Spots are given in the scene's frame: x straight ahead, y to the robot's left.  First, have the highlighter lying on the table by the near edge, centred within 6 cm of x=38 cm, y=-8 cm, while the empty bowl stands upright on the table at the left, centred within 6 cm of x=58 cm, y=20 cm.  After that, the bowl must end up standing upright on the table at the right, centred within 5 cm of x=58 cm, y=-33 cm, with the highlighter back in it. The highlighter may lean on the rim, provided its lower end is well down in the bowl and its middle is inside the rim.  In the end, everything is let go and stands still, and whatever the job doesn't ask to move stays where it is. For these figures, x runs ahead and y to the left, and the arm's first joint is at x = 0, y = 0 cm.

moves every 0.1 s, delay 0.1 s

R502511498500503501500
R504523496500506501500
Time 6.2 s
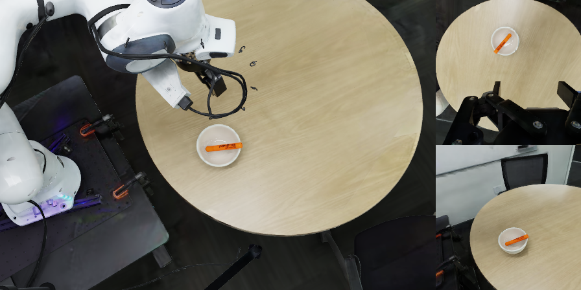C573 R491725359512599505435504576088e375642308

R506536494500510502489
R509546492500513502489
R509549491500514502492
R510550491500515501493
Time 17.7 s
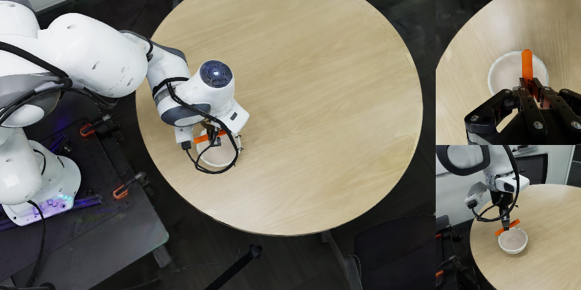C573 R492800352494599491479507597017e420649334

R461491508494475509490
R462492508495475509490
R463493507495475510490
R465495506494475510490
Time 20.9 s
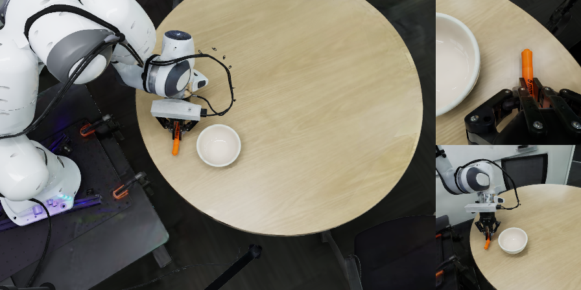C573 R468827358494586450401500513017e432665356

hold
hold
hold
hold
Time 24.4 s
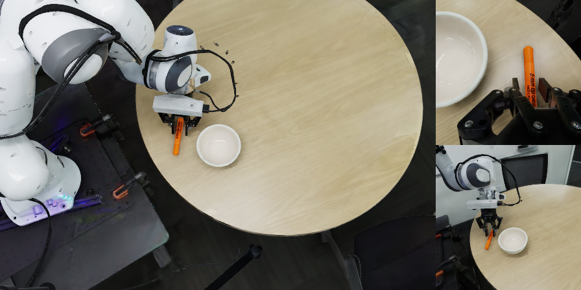C573 R471821363495589454401503516038e428661353

R501455518518513486500
R504463507519514485500
R509470496520515486500
R514481485519514487500
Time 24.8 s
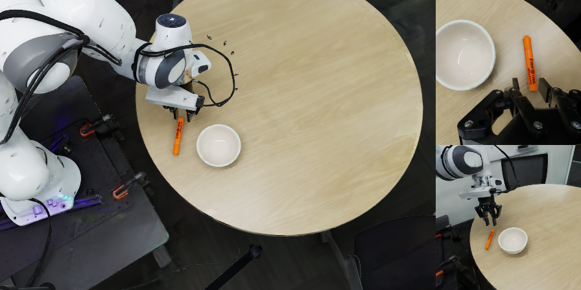C573 R475809368504595469405513529038e420653345

R516489479516512488500
R515494479513510490500
R510497485510508492500
R508499489509506494500
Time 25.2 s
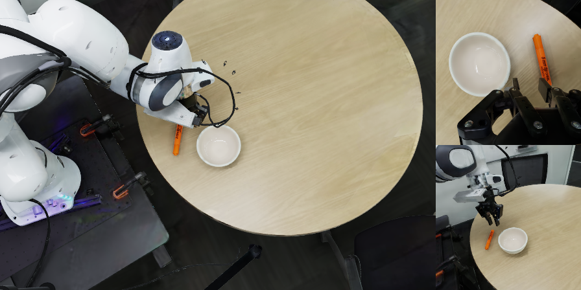C573 R480806362510598481410517541038e417649338

R507499492507505495500
R506500493506504495500
R506500493506503495500
R505500493506503496500
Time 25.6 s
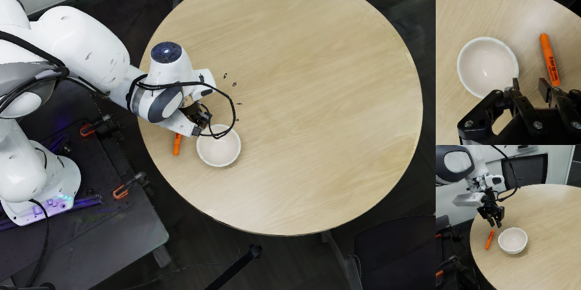C573 R483805359514598485413519545038e417649336

R504500493505503496500
R504500493505503497500
R502501496504502497500
R500501498503502498500
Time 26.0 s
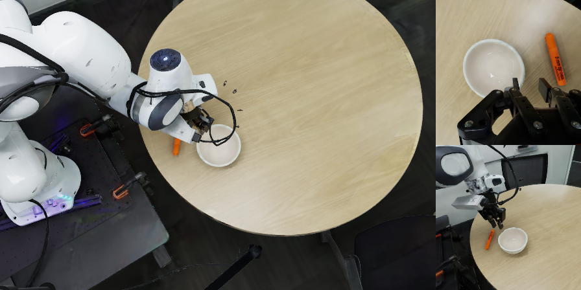C573 R485805357516598488414520547038e418649335

R499501500503501498500
R498501501503501499500
R498501501
R498502500
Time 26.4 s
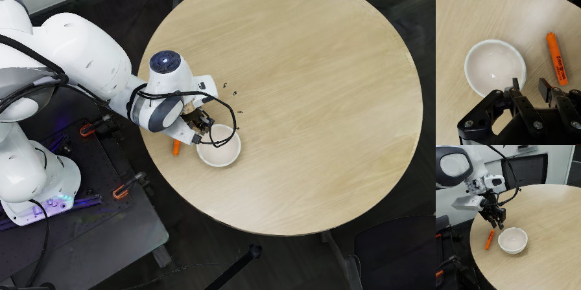C573 R485805357516598489414520548038e418649335

R498501500
R498501500
hold
R499500502
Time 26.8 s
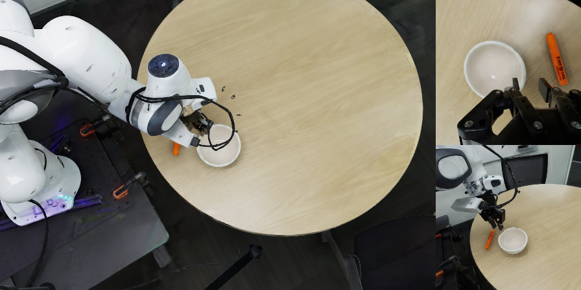C573 R484805357517598490415520549038e418649335

R500500502
hold
hold
hold
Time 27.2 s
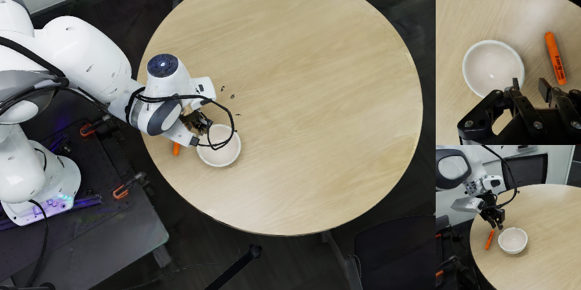C573 R484805357517598491415519549038e419649335

hold
R503512498
R506524497
R508537496
R511545494
R512538495
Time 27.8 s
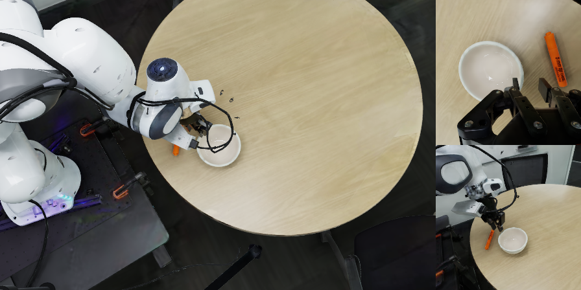C573 R484809357517598492415519549038e422651336

R512530498
R512521499
R511514500
R510510499
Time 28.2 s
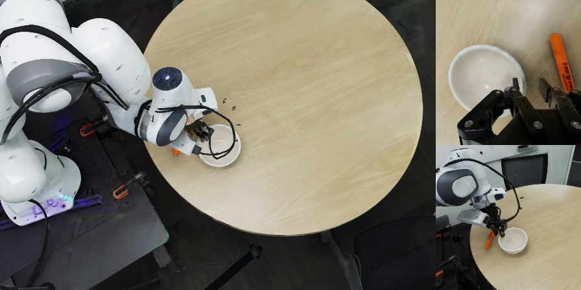C573 R485818356516598492415518549038e429656342

R508507499
R507506499
R507506499498499499462
R507506499498499499462
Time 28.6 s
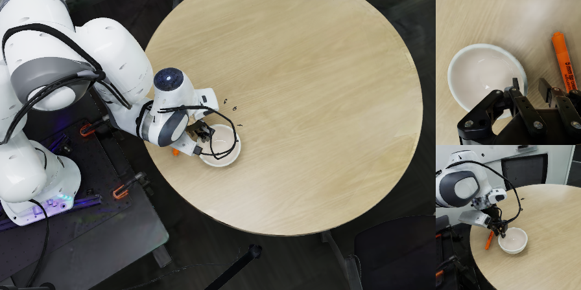C573 R485818356516598492415518549034e429657343

R506505499498500499466
R504504500499500499476
R502503500499500499486
R500501499500500500493
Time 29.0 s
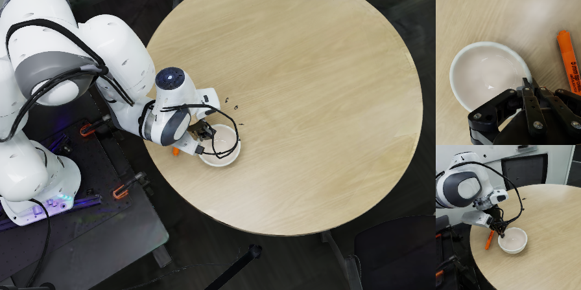C573 R487819356517598490415520549007e430658345

R500501499500500500493
R500501499500500500493
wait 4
R499491499
R499481499
R499471499
R499461499
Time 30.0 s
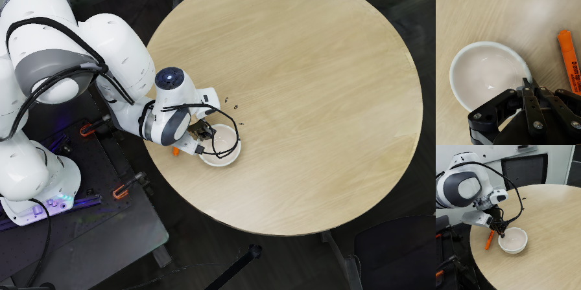C573 R487819356518598490415520549007e429658344

R499463499
R497469498
R493477497
R490483497
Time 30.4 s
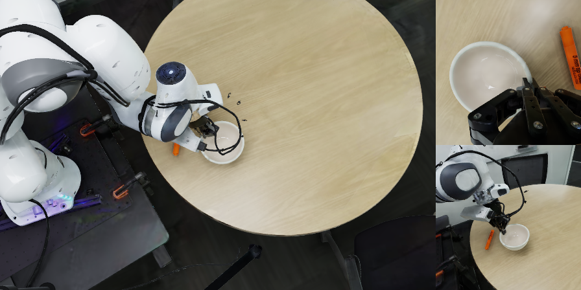C573 R489813356519598490415521549007e426655341

R490486498
R491486498
R494486499
R498486500
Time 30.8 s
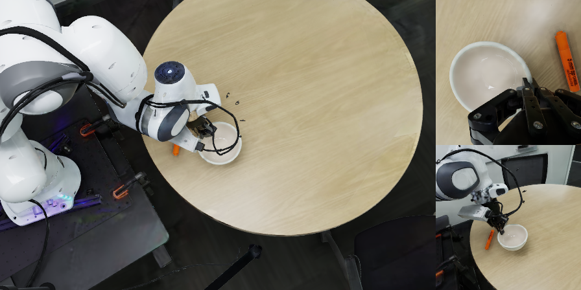C573 R487812355517598489415520549007e425653339

R501489501
R502493501
R502498501
R501502501
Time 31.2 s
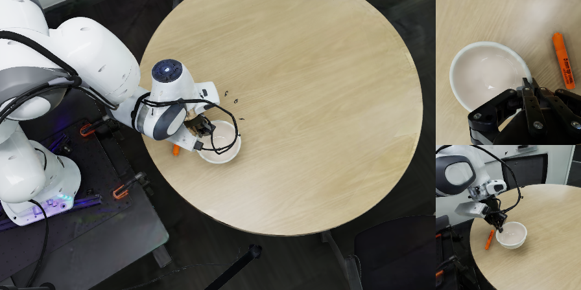C573 R487809355518598490415520549007e422651337

R501504501
R501504501
R502504501
R502504501
R502503501
R502503501
R503502502
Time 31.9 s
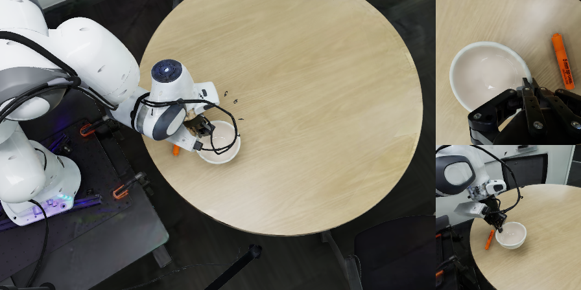C573 R486809355517598490415520548007e422651337

R503501502
R504501503
R503500502
R502500502
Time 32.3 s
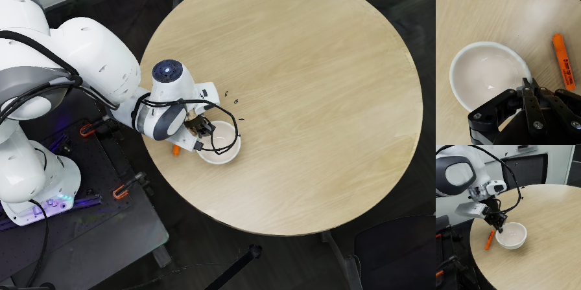C573 R487809355517598490415520548007e423651337

hold
hold
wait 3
R497500513
R494500524
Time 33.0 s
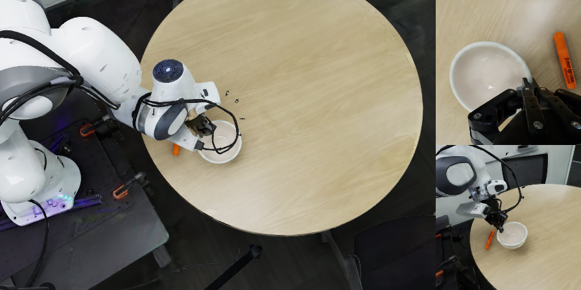C573 R487809356518598490415520548007e422652338

R492500537
R491500544
R491501545
R494501530
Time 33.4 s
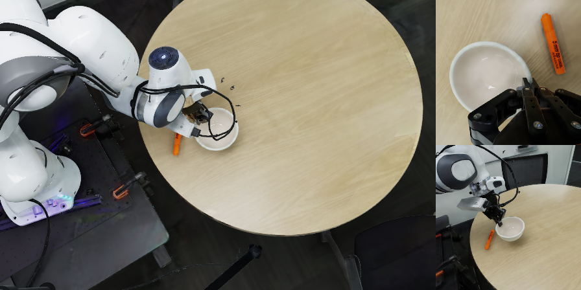C573 R484809369518598492415519548007e422652341

R495501529
R495500530497501501493
R494500536497501501493
R495500529
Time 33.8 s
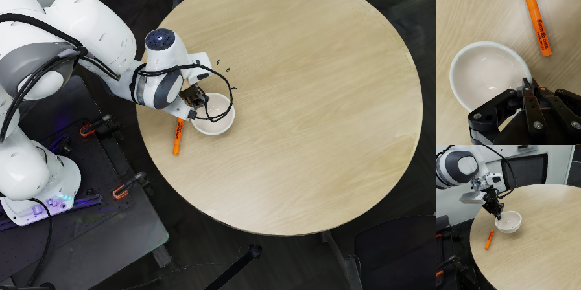C573 R482809380518598492415519548007e421653345

R494500531
R494501532
R494500537
R495500529
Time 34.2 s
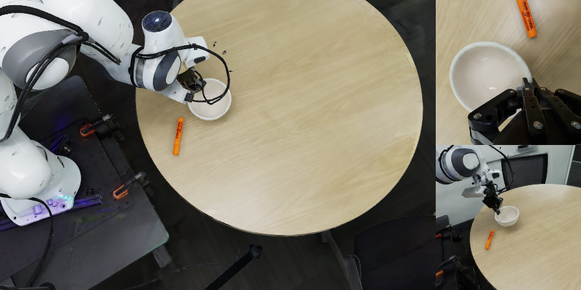C573 R479809392518598493415519548007e420654350

R495501531
R495501532
R494501537497501500493
R496501529
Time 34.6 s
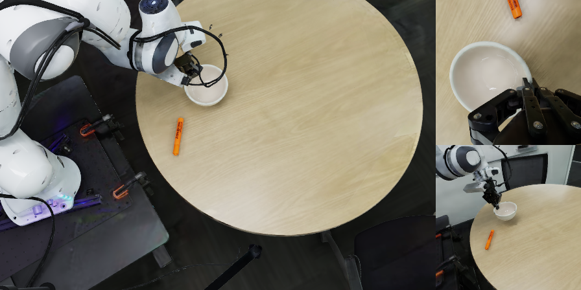C573 R477809403518598493415519548007e419656354

R495501531497501500493
R495501533497501501493
R495501538497501501493
R497501530497501500493
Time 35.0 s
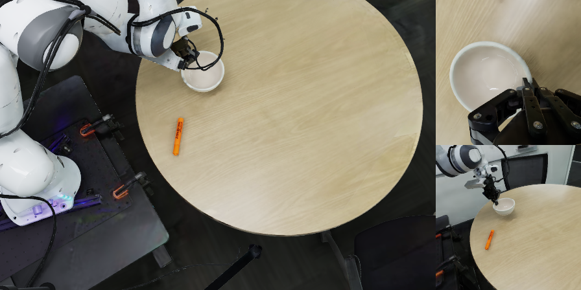C573 R474809415517598493414518548007e419658358

R497501531497501500493
R496502533497501500493
R495501538497501500493
R497501530497501500493
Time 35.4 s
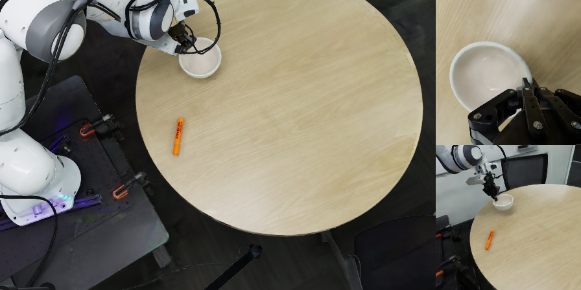C573 R472809426517598493414519548007e419661363

R496503532497501500493
R497504532496501500493
R497504534496501500493
R498504530497501500493
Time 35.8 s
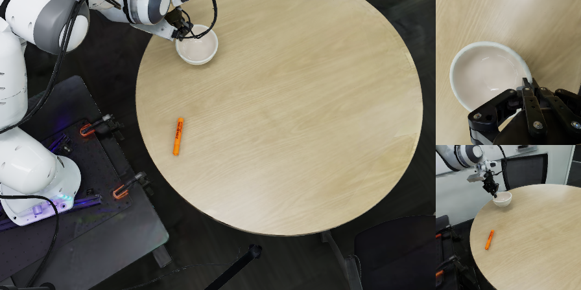C573 R470809438517598493414519548007e418665368

R499510522497501500493
R502515513497501500493
R503518506497502500493
R504517503497502500493
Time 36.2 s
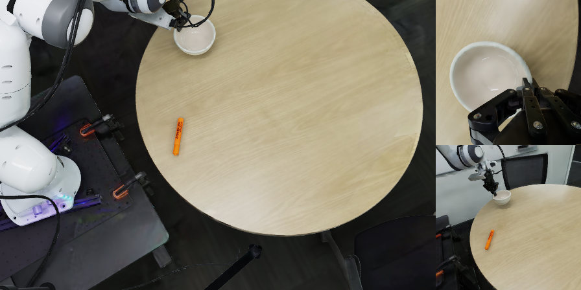C573 R468813445517598493414519548007e419669372

R504514502497501500493
R504510501
R504508500
R503508498
